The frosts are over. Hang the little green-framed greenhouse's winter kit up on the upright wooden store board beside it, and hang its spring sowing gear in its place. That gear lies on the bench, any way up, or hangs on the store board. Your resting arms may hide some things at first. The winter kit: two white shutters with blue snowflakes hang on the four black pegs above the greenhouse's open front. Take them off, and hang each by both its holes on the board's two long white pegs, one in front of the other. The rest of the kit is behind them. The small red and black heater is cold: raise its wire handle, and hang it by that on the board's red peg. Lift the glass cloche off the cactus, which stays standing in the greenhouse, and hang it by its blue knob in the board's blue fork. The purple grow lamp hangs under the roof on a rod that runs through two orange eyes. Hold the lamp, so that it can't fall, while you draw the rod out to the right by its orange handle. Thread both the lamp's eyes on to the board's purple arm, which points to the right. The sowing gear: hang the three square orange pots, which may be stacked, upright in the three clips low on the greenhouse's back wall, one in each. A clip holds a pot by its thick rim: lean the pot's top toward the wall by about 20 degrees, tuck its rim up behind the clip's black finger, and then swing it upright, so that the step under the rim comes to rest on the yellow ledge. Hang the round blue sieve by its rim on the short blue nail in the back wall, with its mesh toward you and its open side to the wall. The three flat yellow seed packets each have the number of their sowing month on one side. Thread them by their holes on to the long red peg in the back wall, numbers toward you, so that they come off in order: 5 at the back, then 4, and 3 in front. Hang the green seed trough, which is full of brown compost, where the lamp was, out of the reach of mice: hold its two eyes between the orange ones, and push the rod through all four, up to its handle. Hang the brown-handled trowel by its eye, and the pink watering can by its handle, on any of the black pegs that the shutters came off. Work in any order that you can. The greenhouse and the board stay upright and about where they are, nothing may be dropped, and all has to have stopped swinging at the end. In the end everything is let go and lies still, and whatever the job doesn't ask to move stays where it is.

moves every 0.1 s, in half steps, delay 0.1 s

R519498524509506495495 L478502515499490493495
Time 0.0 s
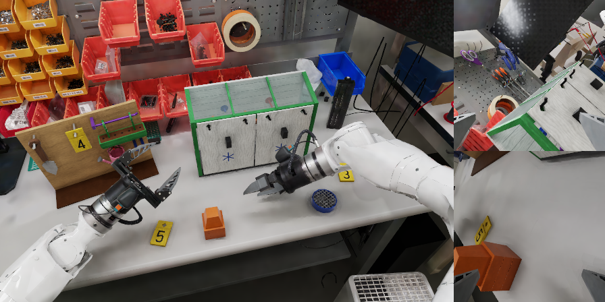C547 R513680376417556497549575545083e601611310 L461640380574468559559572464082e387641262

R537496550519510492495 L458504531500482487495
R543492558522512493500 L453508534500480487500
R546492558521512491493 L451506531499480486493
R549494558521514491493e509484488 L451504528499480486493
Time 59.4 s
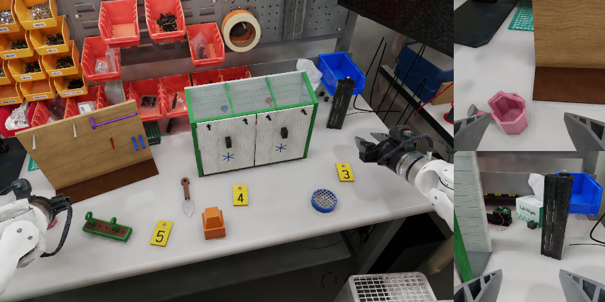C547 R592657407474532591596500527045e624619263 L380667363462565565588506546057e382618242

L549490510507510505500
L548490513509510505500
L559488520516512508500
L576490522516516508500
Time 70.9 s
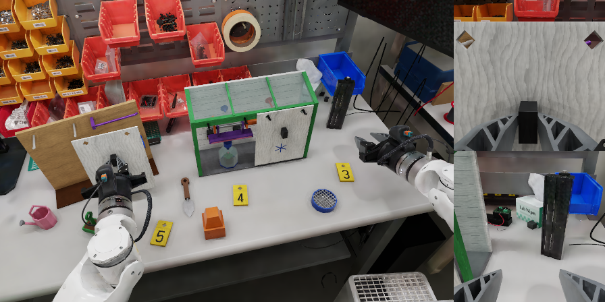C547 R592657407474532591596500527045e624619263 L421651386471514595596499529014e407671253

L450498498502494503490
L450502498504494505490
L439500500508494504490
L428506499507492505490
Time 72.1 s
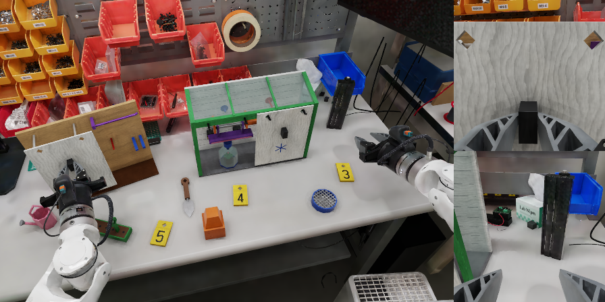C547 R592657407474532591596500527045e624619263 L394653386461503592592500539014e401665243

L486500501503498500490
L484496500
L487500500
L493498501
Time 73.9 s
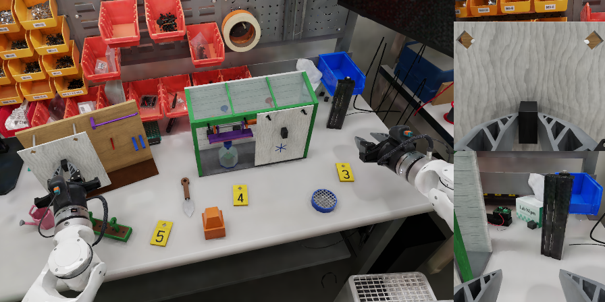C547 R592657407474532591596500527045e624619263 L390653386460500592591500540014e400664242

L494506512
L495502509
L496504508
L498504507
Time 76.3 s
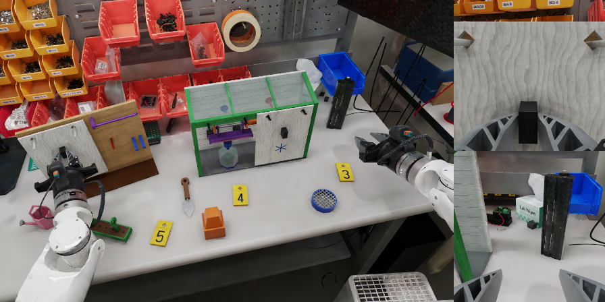C547 R592657407474532591596500527045e624619263 L384654399459499591591499541014e401665253

L496504514
L495502509
L498504504
hold
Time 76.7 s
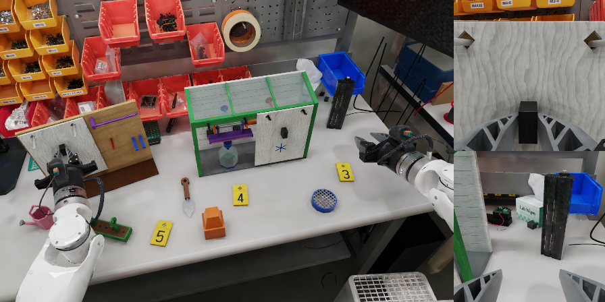C547 R592657407474532591596500527045e624619263 L383654401459499591591499541014e402665255

hold
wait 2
L501504502
L502506503
L501504502497500500520
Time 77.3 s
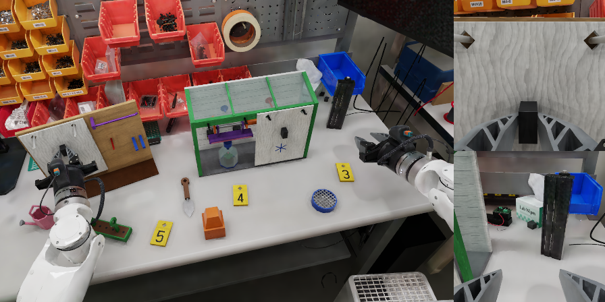C547 R592657407474532591596500527045e624619263 L383655401459499591591500541014e402665255

L500502500497500500520
L500498500500500500517
hold
hold
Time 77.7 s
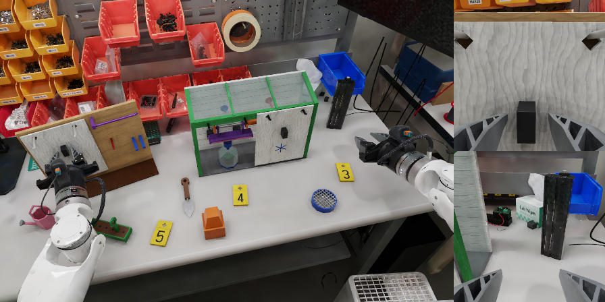C547 R592657407474532591596500527045e624619263 L384655401459500591591500541032e402666255

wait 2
L511500476
L520500451
L538500442495506491500
L548496444492510483500
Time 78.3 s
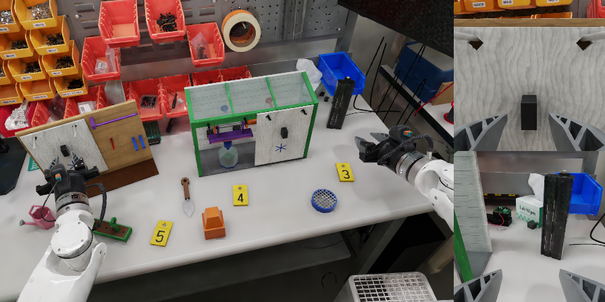C547 R592657407474532591596500527045e624619263 L386656395460501591591499540033e401665251

L553484461489514476500
L554484475485518471500
L559472484489520470500
L564472488489518470500
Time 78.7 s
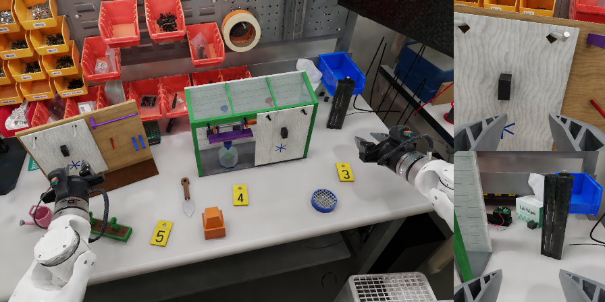C547 R592657407474532591596500527045e624619263 L397654388472517594594486531033e400664245

L569472491488516471500
L570464495490516475500
L560470499494514479500
L558472503495510484500
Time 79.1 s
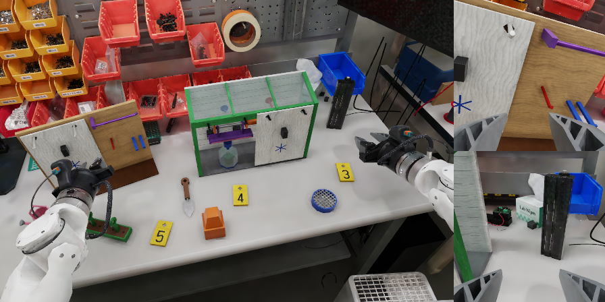C547 R592657407474532591596500527045e624619263 L411650386487530595593471522033e401665250

L565474505493510485500
L576472506495512484500e500492548
L554482504497508490500e495492529
L552486505498506494500
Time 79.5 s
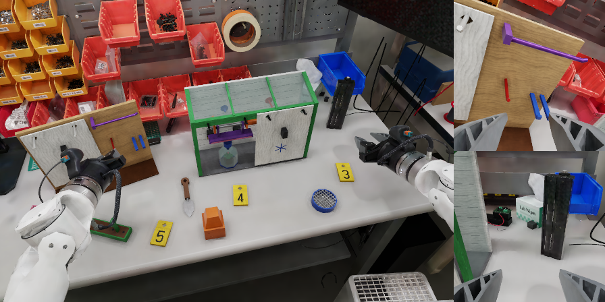C547 R592657407474532591596500527045e624619263 L423645387497535594591461517033e402665259

L565486508497506492500
L580480511498510491500
L557486508498508494500
L557490508499504496500
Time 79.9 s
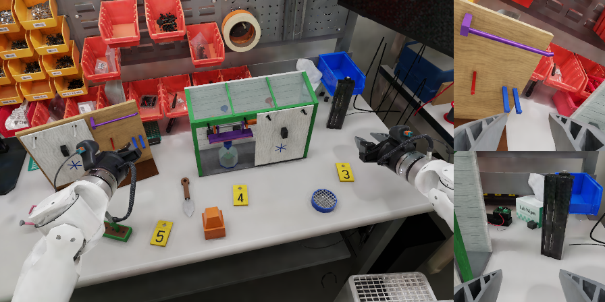C547 R592657407474532591596500527045e624619263 L434641388502536593589458514033e404664267

L566490512499504498500
L581490512499506498500e515488552
L555492508e503486533
L556498507
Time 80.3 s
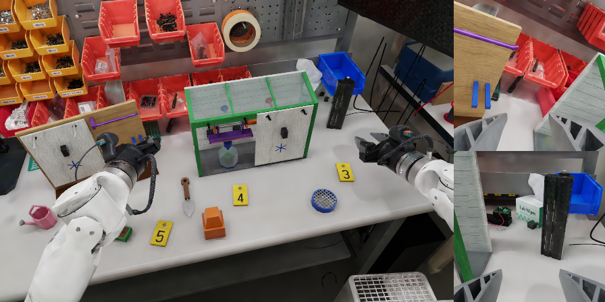C547 R592657407474532591596500527045e624619263 L446639390505537593589456513033e407663276

L566498512501502502500
L582496514
L556500509e513488533
L556500509500502503500e512484534
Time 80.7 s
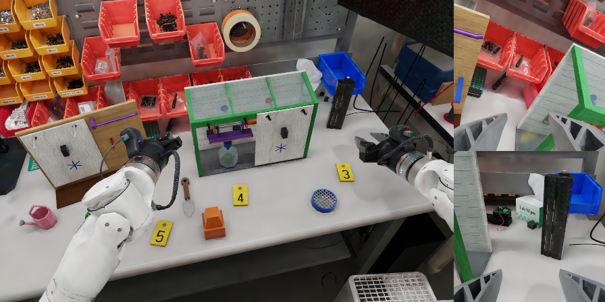C547 R592657407474532591596500527045e624619263 L458638393505536593589457512033e412663284

L563504512501500507500
L581504512502502506500
L557506508
L555508508502502506500
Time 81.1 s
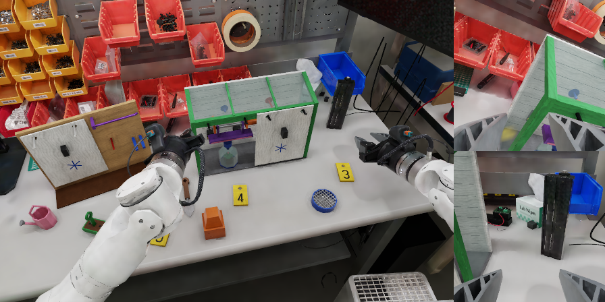C547 R592657407474532591596500527045e624619263 L470637395504535594591460511033e418661292

L564508510503498508500e536490536
L581510510502500509500e546488542
L556508507501502507500
L556512507502500506500
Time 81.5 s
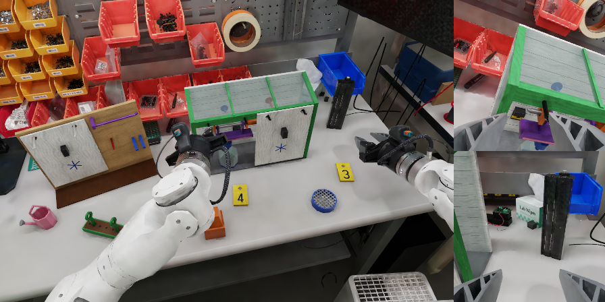C547 R592657407474532591596500527045e624619263 L481638397501533594593464511033e425660298

L564512510505498509500
L583518508504500512500
L555512505502498509500
L555516505502498509500
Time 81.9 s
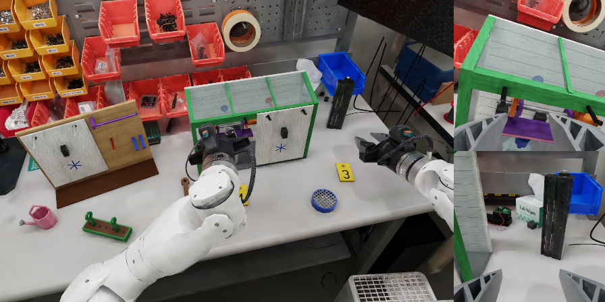C547 R592657407474532591596500527045e624619263 L493640398498530595595470512033e434660303

L563516509503498510500e565510508
L579524506503500513500e578514505
L555520502502500509500
L554522504502498509500
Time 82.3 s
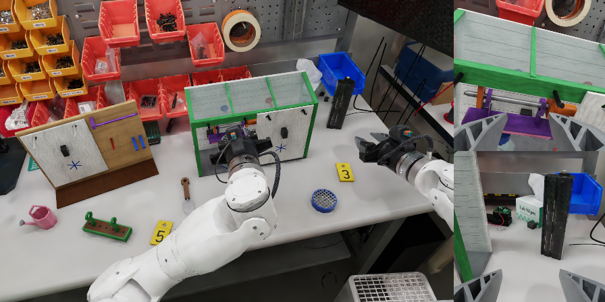C547 R592657407474532591596500527045e624619263 L504642400494527596596476513033e446660305

L562524507504496512500
L578526505506498513500e579512491
L552520502503498510500e565520479
L553530499499498508500
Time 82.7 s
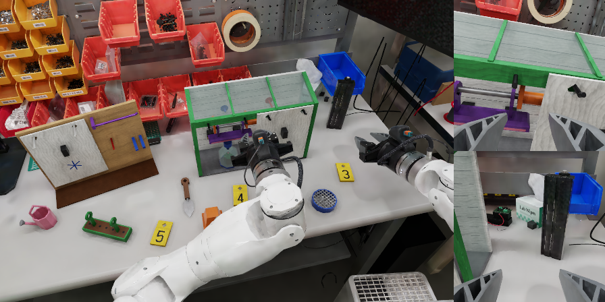C547 R592657407474532591596500527045e624619263 L516645401490522597598484514033e457660305

L558526505504496512500
L571528503506498513500
L552522502503498510500e558504480
L542518502503498510500e555508477
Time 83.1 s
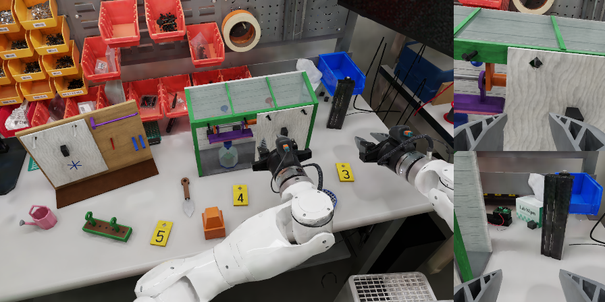C547 R592657407474532591596500527045e624619263 L527650402486519597598491516033e468660304

L537526502501496507500
L534520501501498507500
L530514499502500506500
L526508500502500506500
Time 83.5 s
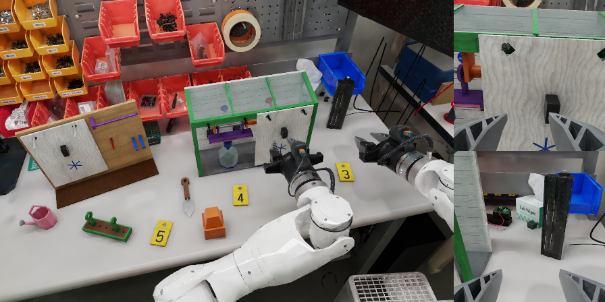C547 R592657407474532591596500527045e624619263 L533653403483516597598496518033e477660301

L523508500e529500485
L520506500502500503500e528502483
L516514498
L514512499500498503500
